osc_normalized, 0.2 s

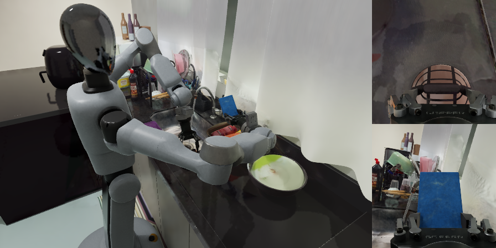R 579 -110 244, 25 97 -7, 95 -24 18, 62. L 345 -112 59, -3 -41 -91, -100 10 -1, 79. Camera -102 -878 758, 41 76 -51, 88 -48 0

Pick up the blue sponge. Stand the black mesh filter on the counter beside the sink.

[0.000, 0.000, 0.000, 0.000, 0.000, 0.000, -0.18, 0.000, 0.000, 0.000, 0.000, 0.000, 0.000, -0.95]
